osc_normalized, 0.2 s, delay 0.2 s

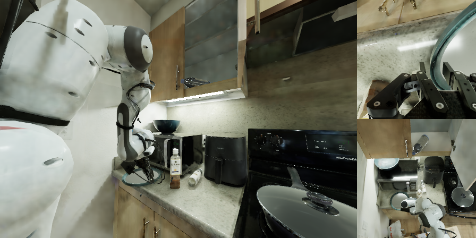R 518 161 28, 38 -17 -91, 41 91 0, 35. Camera -29 -287 359, 90 44 6, 44 -90 1

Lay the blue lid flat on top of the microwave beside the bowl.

[0.003, -0.001, -0.032, 0.000, 0.000, 0.000, 0.20]
